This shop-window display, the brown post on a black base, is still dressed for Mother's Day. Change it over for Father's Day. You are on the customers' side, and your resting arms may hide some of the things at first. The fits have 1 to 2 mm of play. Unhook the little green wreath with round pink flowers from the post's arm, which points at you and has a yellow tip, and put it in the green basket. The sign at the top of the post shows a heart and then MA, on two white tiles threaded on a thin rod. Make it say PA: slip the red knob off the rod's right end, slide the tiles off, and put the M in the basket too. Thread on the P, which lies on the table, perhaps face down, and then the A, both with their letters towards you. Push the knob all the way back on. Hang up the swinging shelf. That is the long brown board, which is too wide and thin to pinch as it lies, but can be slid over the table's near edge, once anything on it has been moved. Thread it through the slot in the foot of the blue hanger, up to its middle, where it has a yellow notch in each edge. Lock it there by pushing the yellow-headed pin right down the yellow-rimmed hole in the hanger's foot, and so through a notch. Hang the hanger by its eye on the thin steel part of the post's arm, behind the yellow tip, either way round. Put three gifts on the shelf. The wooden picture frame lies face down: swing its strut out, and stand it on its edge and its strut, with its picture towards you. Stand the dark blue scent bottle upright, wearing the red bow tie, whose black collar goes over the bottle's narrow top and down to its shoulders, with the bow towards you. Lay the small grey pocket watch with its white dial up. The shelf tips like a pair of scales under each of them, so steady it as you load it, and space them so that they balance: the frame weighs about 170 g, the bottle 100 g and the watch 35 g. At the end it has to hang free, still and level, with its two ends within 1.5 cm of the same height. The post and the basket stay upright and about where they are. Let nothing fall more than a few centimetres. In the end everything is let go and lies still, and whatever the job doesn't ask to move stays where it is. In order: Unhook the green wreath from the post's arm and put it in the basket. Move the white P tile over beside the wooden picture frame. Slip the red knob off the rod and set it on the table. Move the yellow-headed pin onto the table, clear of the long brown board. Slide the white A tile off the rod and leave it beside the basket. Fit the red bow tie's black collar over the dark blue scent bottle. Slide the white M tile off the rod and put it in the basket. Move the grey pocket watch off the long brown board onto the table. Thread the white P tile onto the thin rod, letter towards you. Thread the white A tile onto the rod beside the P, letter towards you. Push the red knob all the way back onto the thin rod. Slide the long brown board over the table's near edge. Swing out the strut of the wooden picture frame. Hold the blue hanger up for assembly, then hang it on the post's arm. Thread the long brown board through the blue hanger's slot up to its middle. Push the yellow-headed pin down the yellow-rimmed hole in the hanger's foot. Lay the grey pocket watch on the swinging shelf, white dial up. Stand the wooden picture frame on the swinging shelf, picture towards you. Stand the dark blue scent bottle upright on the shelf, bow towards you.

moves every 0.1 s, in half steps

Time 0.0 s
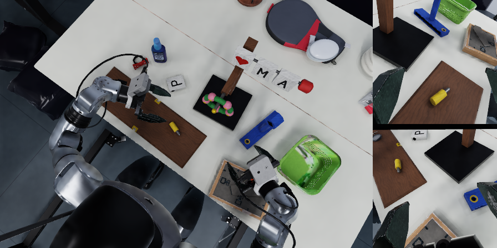C577 R535675270459553574586494551082e536664197 L487676302593531479489470405082e417670277

R492482516522504504500 L499522526509490506500
R484464533546510509500 L496542550515482511500
R478444548570514512477 L494566578524470517493
R478430552579516510477 L493576591530466521493
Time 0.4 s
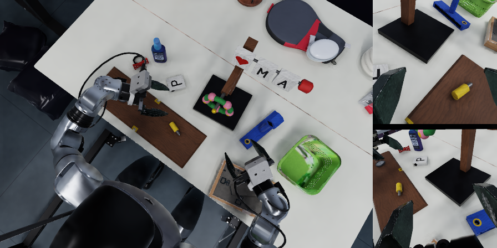C577 R532670276461527588589488543066e530671198 L486684311592539493502478402077e419671277

R479426554583518510469 L492578596532464521490
R477426553582518508480 L492578596533466523493
R476440546572514508486 L493570583528470519495
R476448539561512506495 L492558572524474517500
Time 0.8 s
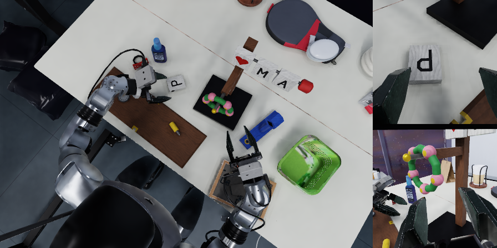C577 R529658285472481594595478524039e520681205 L485697327586548519523496403068e423674278

R482468523538506502500 L495536541515486511500
R485484510517500500500 L498514518509494506500
R490494503 L502500506
R488494504 L504496502
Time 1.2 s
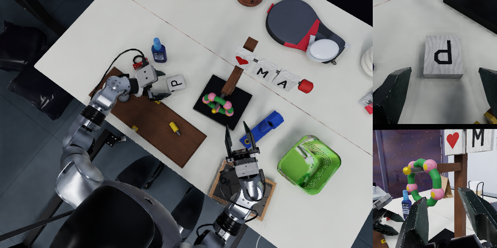C577 R529656287475470592595477519038e516683209 L484701330583550525528501404068e424674278

R488494504 L504496502
R488494504 L504496502
R491496501 L503496500
R494496502
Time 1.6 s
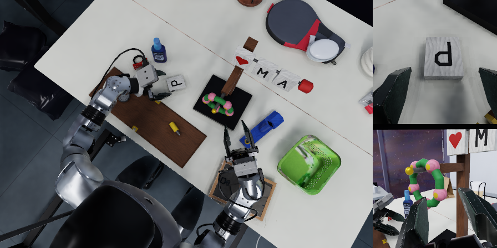C577 R528656287473470592595476520038e517682209 L484700330583550525528502404068e424674278

R496496501
hold
hold
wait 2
R495490523 L523516508
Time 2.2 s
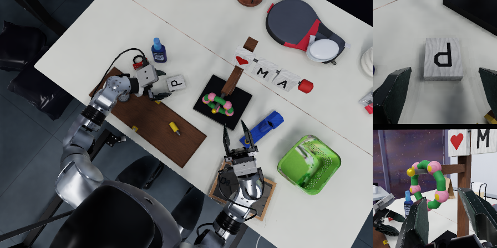C577 R527655288473469591595476520038e517682210 L485700330583550525528502404068e425675278

R489480550 L546532516498498501500
R488484555500502500500 L546538516
R491498546 L532536514
R496506525496502501462 L515524507
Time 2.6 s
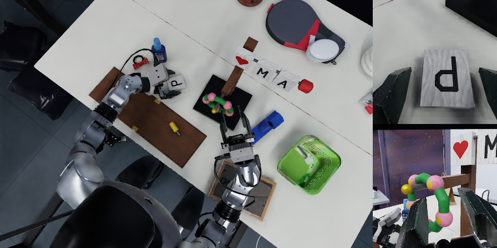C577 R525651295473467591595476519030e517682216 L493705333583550526529502404068e432675281

R499506513496500501462 L507512503
R501506504497500500477 L500506500
R501506504497500500486 L502502499
R501506504497500500486
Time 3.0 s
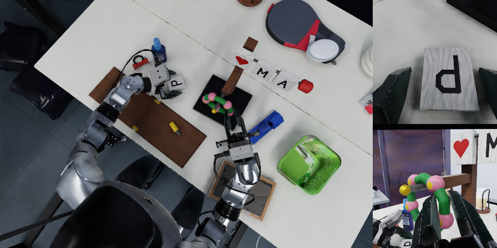C577 R525651296473468591595476520015e518681217 L493706333582551526529502404068e433675281

R501506504497500500486
R501504502 L502500499500500500460
L502500499500500500460
L502498499500500500460
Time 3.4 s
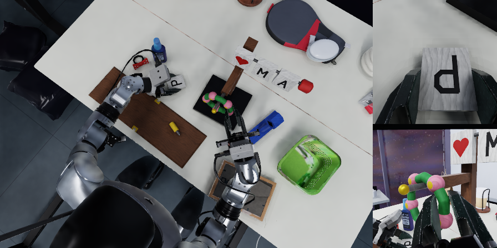C577 R525651297473468591595477520014e518681217 L493706333582551526529502404044e433675281

L502498499500500500460
L500500500500500500460
L500500500500500500460
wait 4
R498490497 L502474499
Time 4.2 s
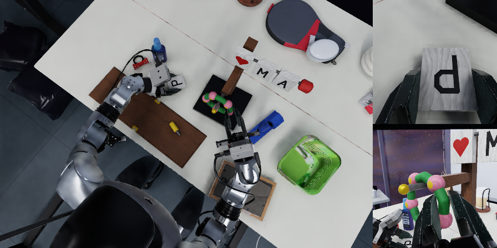C577 R525651297473469591595477520014e518681217 L493706333582551526529502404044e433675281

R496480491 L502448496
R481480467 L515446480500508500490
R468482444 L523460464499512498490
R463482431 L544482434496522498490
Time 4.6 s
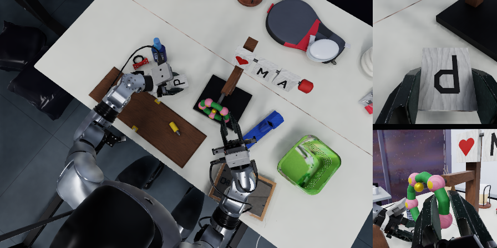C577 R522651291473471592595477520014e516682211 L496698329583551522524503403044e432675281

R462478426 L561494410497532500490
R490482438501504504490 L576502389497538500490
R516486450496510508490 L578504383497542500490
R558492451488518514490 L582504380498542501490
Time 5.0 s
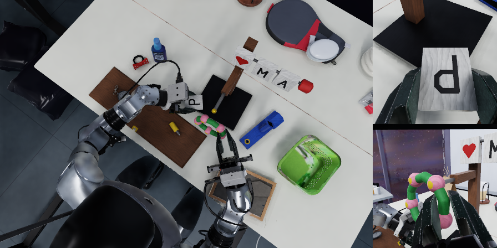C577 R521649280477474594596480518014e514683202 L509698310587550501501501400044e436677280

R587498446480526520490 L580504382500542500490
R614502436474532526490 L582508378498542501490
R625504431471534528490 L579508380500542503490
R630506427469536529490 L569510397500538503490
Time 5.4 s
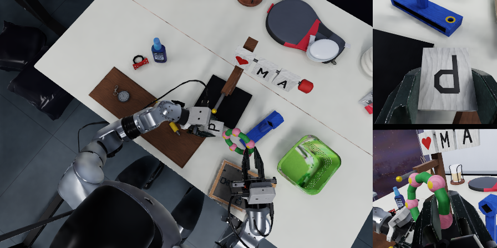C577 R539651270496489599600494503014e519678194 L524697289584549479476500403044e444678279

R632506423469538529490 L555518412500532503490
R636512422469540532490 L532532445500520503490
R636514422469540532490 L518540470500510500490
R635528438466544532490 L506540488
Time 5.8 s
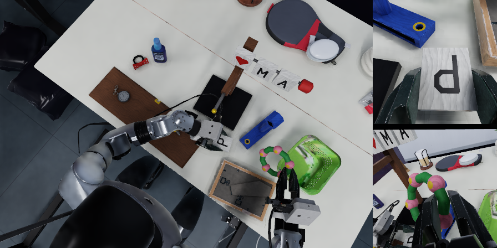C577 R561654259518512598598509481014e527670189 L530703280581550469465500406044e450678278

R628540453463548531490 L504532495
R617566478456554531490 L502518496500502500516
R608588497450558530490 L502508496500502500516
R597604512448558527490 L501502494500502500513
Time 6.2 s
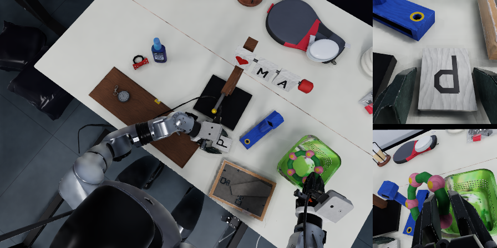C577 R581664257540540582585516450014e535664195 L530706280581551469465500406058e450679277

R590614517445558527490 L502500496
R569614510455546520490 L502500496
R547612501466534514490 L502500496
R529598492481520504490
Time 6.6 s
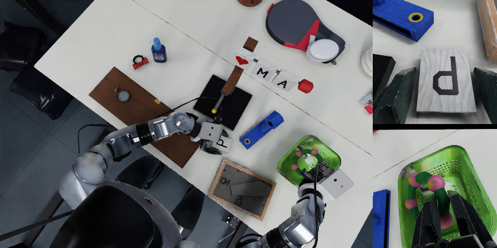C577 R590684260550564558569510429014e538664207 L530706280581550469464500407058e450679277

R521576495493510497490
R515554497501504494490
R512540496
R510516500
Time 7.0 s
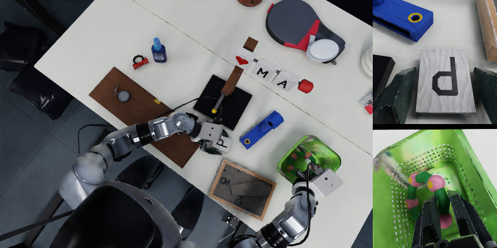C577 R591695260551566555568509427014e536667207 L530706280581550469464500407058e450679277

R509502499
R509494499502502496514
R509494499502502496514
R508494497500502497512
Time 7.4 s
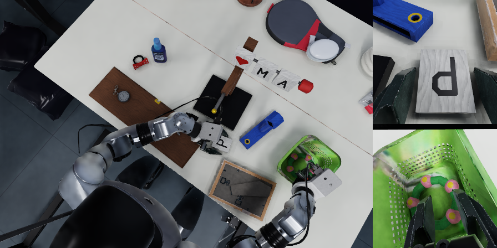C577 R591695260552565555568508427026e536667207 L530706280581550469464500407058e450679277

R508494497
R506494498
R506494498
R504494499
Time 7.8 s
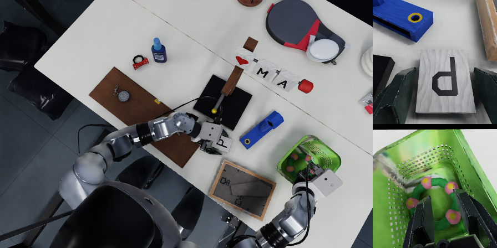C577 R592695260552565555567508426027e536667207 L530706280581550469464500407058e450679277

R503496500
R503496500
hold
hold
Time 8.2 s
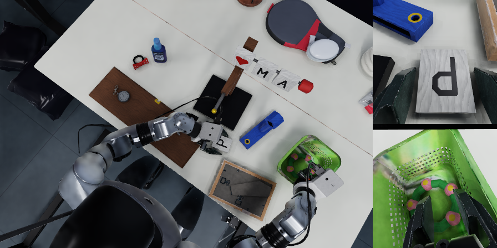C577 R592695260553564555567508426027e536667207 L530706280581550469464500407058e450679277

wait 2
R491480491 L485484506
R483458483 L469468512503500500500
R478426479 L452454515504506502500
R476406483 L442450515502510503500
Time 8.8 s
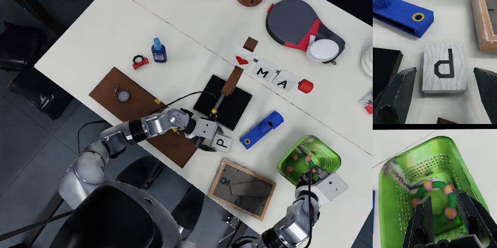C577 R591685257554564555567507426027e537666205 L524701283579553469462503408058e445677280

R475410496497492490500 L416462520508526514491
R471420511497484478500 L399470523511540522491
R465438527494474460506 L388480533511548522489
R466442539492468447506 L387486541507550517494
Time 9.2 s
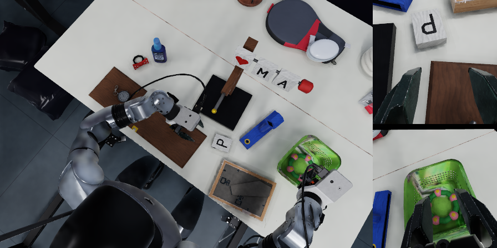C577 R586671259558556559574494433031e539662204 L506697288562565457441503419046e437670287

R462444549489462437506 L392496552501548509492
R461440555488460432500 L396498564498544504495
R457440557490458431505 L410500564496534501500
R459440556489458429500 L420500557496528501500e516444530
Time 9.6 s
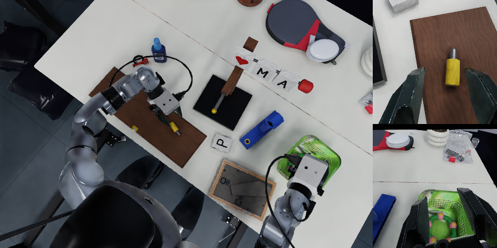C577 R580660268561535571578458453037e540659200 L490697297546567442421500438040e436663291

R459442553489460429506 L450502536497514500500
R459444553489460429500 L473502517
R459442553490458431505 L490506500
R459440553490458431500 L495498503
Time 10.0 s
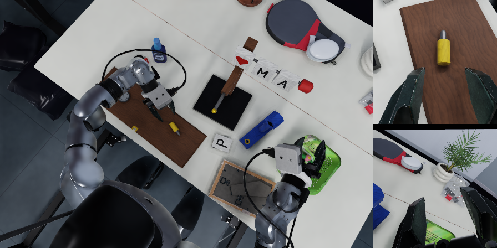C577 R573649278552515584562425476043e541653198 L485698300542567439418499443040e437658294

R464440553489460429505 L496498505
R466442552489462429500 L496498505e497482507
R466446549487462430500 L499498506e500482507
R468448548487462430500 L498498504
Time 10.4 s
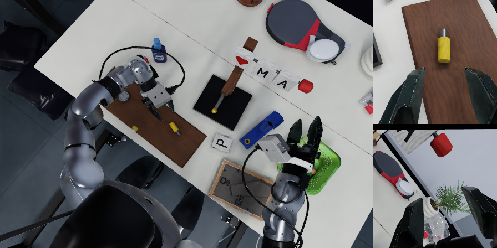C577 R565637287532502595528404492047e544647201 L485697300543567439419499442040e436657294

R471458543488466438500
R478468535489472447500
R490488520492484471500 L502496503
R501500509496494488500 L501496502
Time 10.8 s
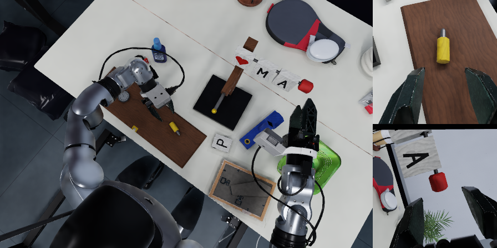C577 R561631293516500599500400500047e545643205 L485698300544566439419499441040e436657294

R506504501
R506498501
R506494501
R506494501
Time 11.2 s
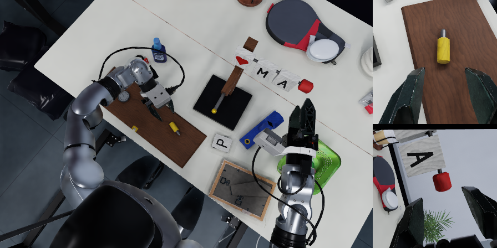C577 R561632293515501599499400501047e545644206 L485697300544566439419499441040e436656294

R506494498
R503494498
R502496499
hold
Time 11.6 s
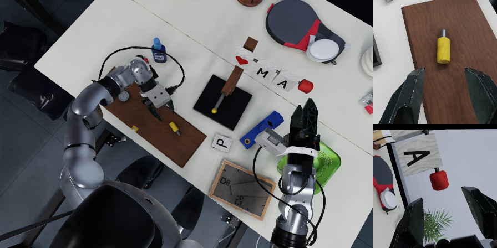C577 R561631293516500599499400500047e545644207 L485697300544566439419499441040e436657294

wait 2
R507502527 L513520484502502499500
R512502555500502503500 L524540465504502495500
R514506561 L525548460
R516512547494502499500 L520540466
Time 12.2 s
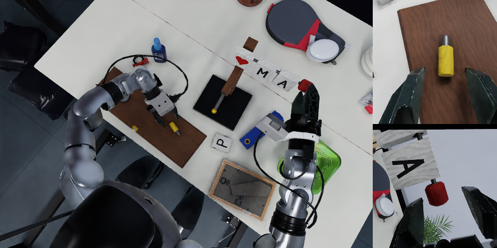C577 R563630301516498599501400498047e545645214 L489702296545566440419503442040e436659293

R510514525494502499460 L512524482
R503508510496500498460 L501514492
R498504501499500498466 L498508497
R497502502499498498477 L497508495
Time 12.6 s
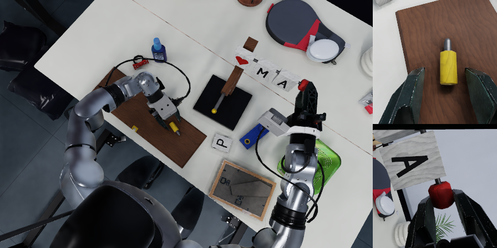C577 R564632303517499599501400499024e545645217 L490704294545566440419503442040e437660293

R497502502499498498477 L497508495
R497502502497500500477 L497508495
R497502502 L499504498500500503460
L499502498500500503460
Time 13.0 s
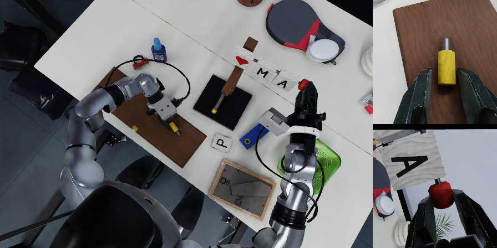C577 R564631303517499598501400499024e545645217 L490705294545567440419502442020e436660293

L499502498500500500474
L499500498500500500485
L500500500500500500485
L500500500500500500485
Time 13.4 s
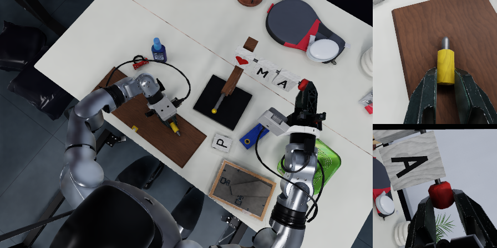C577 R564631303517500598501400500024e545645217 L490705294545567440419502442015e436660293

hold
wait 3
R511500492 L500472503500498500490
R526498484501502502490 L500442503500494500490
R545500473 L504442509499480498490
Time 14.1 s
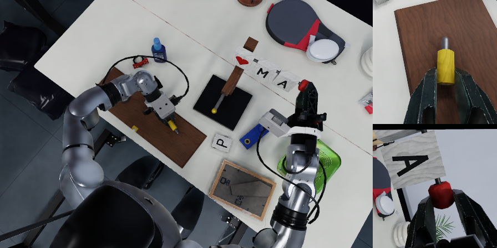C577 R565631303516500599500400500023e545644216 L488700295545568442420501439015e433657293

R565500464 L513456511497468495490
R547510462495504506490 L513480522494446495490
R522518465490502510490 L510488535494430495490
R474538467477498516490 L512492538494420495490
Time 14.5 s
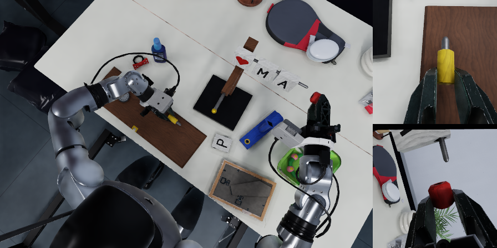C577 R571636297518509598503400508023e545643212 L489698300562567459445500416015e425653292

R446556465466496522490 L513492540494418495490
R421574455454496525490 L511492543495414496490
R408586453448494530490 L510492545495414496490
R401592450444494532490 L507492544495414496490
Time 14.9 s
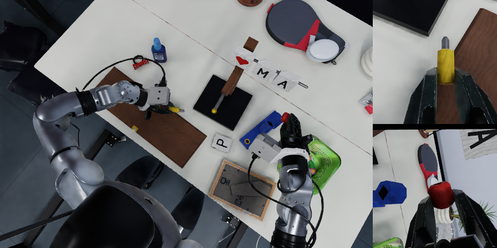C577 R557652288511540591517409538023e545643204 L490698308575566495495498400015e418651289

R401594450443496533490 L505494545493414497490
R404598448439498531490 L501494546494414499490
R406606447437498532490 L501494546494414499490
R409608445436498531490 L500496544494414499490
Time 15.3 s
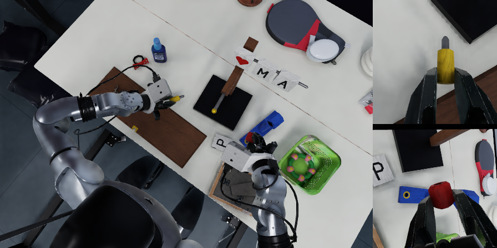C577 R539669279497572569530434569023e544643203 L490699317568566532546495411015e418654288

R406608444436498531490 L497498544495414496490e527554496
R408606443436498531490 L493498545494412499490e537562496
R409608442435500529490 L491498546494412499490
R414604446438500527490 L491496546497422500490
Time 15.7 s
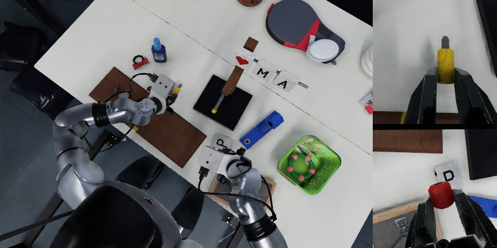C577 R521688270479591537536472589023e544649210 L490700323545568558583492445015e425664287

R420600446440500526490 L485498545498428501490
R448590461456502517490 L489514533500450500490
R474580477473502510490 L494530519499470498490
R495562486487504502490 L493530515503484500490
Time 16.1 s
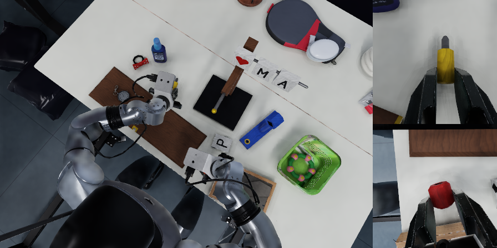C577 R511701263468594513536499593023e542655217 L488702328527569567595491470015e432669287

R502544499 L497528507503494500490
R504522502502502499516 L498514504504498499516
R504512502503502498516 L500504503504500499516
R504506502502502499514 L503496500504502499513
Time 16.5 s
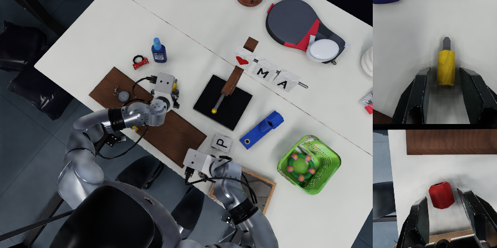C577 R511706263468594512536500593037e541657217 L487706329524569568596492473029e433670286

R504504502 L504498499
R504504502 L504496499
R504502502 L503496500
L503496500
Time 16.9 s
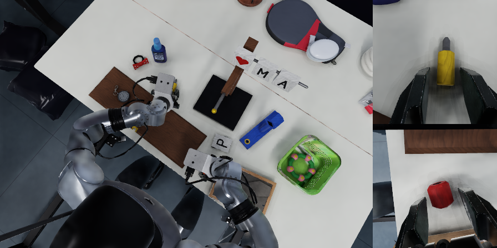C577 R511706263469594512537500593038e541658217 L487706329525569568596493473030e433670286

L503498500
L502498499
hold
hold
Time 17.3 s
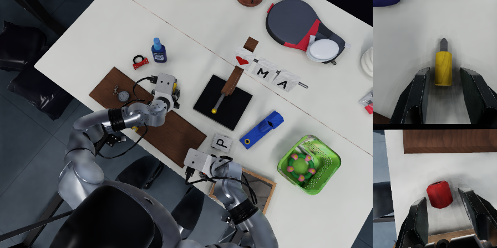C577 R511706263469594512537500593038e541657216 L488706329526568569596492472030e432670285

hold
hold
R508474497 L493484483
R516448491 L487468468
R527420500511500495500 L483458463502500499505
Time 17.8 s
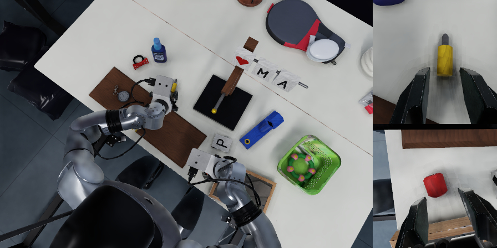C577 R514701263471595514538498592038e542655215 L486703326525568569596493472031e431670285

R532408514522502489500 L484456470504498499505
R544398537544506476512 L480468492510494500511
R551394554560508467512 L478478511514492500509
R559388566571510459515 L472488530517482500512
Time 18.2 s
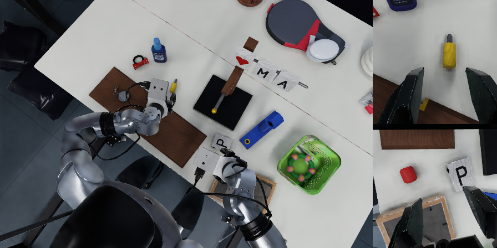C577 R522685269485591539539469587051e545647211 L483698324523564573597495475044e428670284

R563384571575512457510 L467490540520476500508
R564382570575514457514 L453498551522458504512
R567380570576514455510 L437504560525442507509
R570378568576514455513 L428510564525430507510
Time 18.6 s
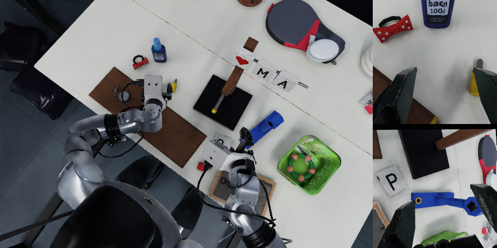C577 R533665281510565575531426560069e545645208 L475698332501554584600498500058e431673283

R571378565576514455509 L424510566523426508506
R572380564575514457509 L430508557520434508500e553524489
R572380564575516457505 L436506551517442507500e552518490
R564394555567514460500 L456502531512464506500
